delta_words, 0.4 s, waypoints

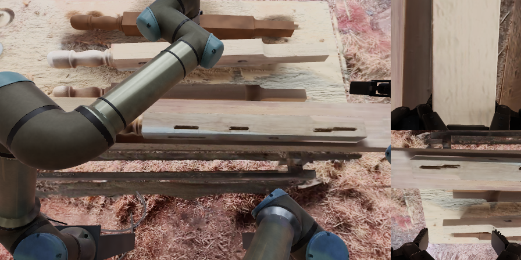R 416 582 314, 0 87 49, -100 0 0, 87. L -18 841 579, 0 100 0, -5 0 100, 67. Camera 1008, 1 94 33, 100 -1 0

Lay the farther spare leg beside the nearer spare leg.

L right 2 down 74 near 2 cw 3 close 40
